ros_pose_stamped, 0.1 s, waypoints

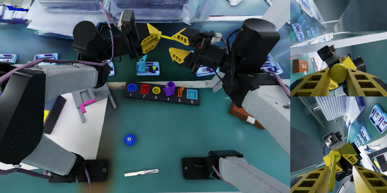R 329 -89 272, 55 82 -14, -36 9 -93, 33. L 357 -34 275, 19 -97 14, -14 12 98, 22. Camera 22 2 590, 41 -1 -91, -2 -100 0
right_pose: {position: {x: 0.3291, y: -0.0889, z: 0.2720}, orientation: {x: -0.671, y: 0.343, z: -0.076, w: 0.653}}
right_gripper: {position: 0.0329}
left_pose: {position: {x: 0.3568, y: -0.0338, z: 0.2747}, orientation: {x: 0.654, y: 0.029, z: 0.116, w: 0.747}}
left_gripper: {position: 0.0223}

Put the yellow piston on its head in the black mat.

right_pose: {position: {x: 0.3376, y: -0.0891, z: 0.2792}, orientation: {x: -0.664, y: 0.346, z: -0.089, w: 0.657}}
right_gripper: {position: 0.0339}
left_pose: {position: {x: 0.3568, y: -0.0338, z: 0.2748}, orientation: {x: 0.654, y: 0.029, z: 0.116, w: 0.747}}
left_gripper: {position: 0.0073}
